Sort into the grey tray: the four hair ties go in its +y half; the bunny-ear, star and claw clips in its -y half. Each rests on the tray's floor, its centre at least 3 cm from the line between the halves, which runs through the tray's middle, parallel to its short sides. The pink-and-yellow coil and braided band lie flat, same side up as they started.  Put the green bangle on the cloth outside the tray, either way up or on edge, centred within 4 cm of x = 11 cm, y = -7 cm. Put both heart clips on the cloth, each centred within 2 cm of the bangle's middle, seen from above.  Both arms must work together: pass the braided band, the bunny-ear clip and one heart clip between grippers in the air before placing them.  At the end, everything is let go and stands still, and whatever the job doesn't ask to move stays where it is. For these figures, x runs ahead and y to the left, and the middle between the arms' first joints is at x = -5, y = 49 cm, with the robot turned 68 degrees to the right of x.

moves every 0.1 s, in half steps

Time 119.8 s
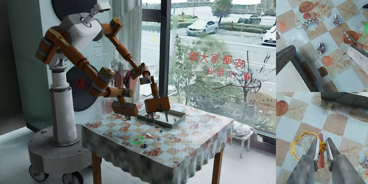C520 R487709682520585549593500463009e454616570 L538709666517585450405500468084e509650785

R502488499
hold
hold
hold
L511500507e502502506
L537496525e504506518
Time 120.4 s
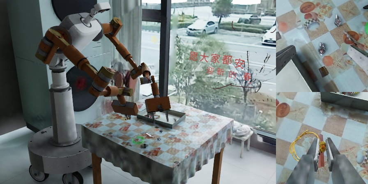C520 R487708682520585550593500463009e454615569 L540708667517585450405500468084e509650787

L565494553501498502500e509510533
L592492580e512512547
L611490603503498501500e511516555
L617490622e511516560
L615490633e510516564
